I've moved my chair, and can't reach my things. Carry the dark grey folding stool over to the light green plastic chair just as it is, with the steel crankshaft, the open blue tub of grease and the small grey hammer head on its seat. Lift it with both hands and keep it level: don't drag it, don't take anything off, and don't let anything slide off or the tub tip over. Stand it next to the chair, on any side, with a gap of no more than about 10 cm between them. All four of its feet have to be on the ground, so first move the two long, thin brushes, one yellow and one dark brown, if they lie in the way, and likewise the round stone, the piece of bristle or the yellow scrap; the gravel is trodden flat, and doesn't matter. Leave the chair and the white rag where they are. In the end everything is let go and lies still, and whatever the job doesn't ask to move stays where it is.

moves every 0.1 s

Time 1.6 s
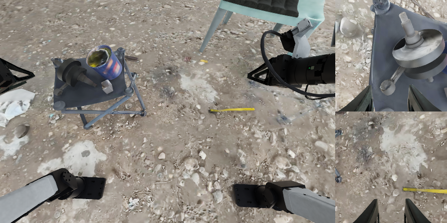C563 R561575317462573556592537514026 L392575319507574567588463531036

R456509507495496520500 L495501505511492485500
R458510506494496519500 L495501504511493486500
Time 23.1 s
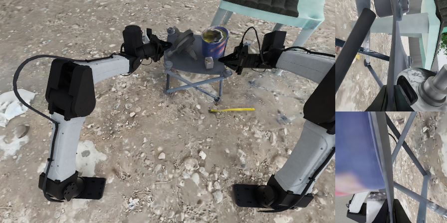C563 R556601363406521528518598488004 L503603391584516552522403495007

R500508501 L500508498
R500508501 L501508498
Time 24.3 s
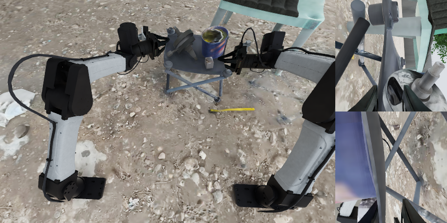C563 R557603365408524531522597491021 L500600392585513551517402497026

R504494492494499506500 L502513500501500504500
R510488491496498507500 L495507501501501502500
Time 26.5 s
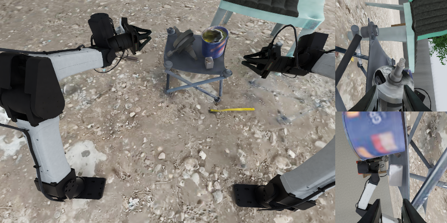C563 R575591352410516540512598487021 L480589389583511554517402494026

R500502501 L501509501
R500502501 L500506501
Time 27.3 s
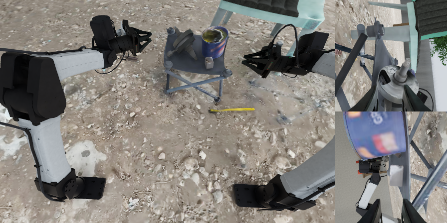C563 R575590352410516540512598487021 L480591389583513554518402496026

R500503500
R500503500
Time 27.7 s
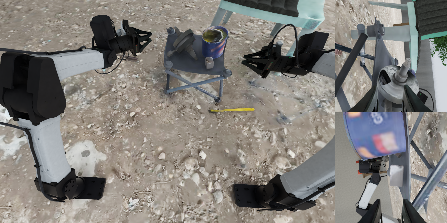C563 R575590352410516540512598487021 L480591389583513554518402496026

R500502500
R500502500
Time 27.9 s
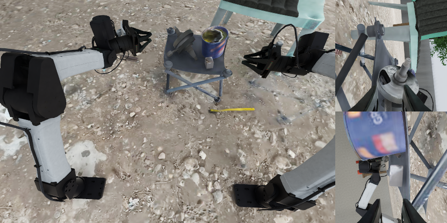C563 R575590352410516540512598487021 L480591389583513554518402496026

R500502500
R500502500
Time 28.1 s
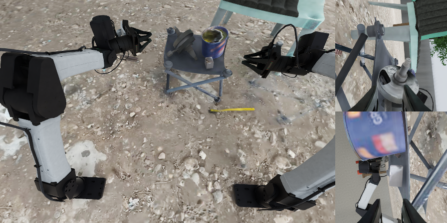C563 R575590352410516540512598487021 L480591389583513554518402496026

done
